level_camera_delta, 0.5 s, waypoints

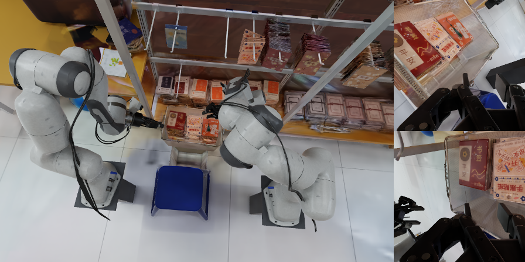R 69 1149 553, -78 62 0, 61 77 -19, 41. L -184 1129 481, 84 55 2, 44 -66 -61, 40. Camera 1583, 1 93 37, 100 -1 0

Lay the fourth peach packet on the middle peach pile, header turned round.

done
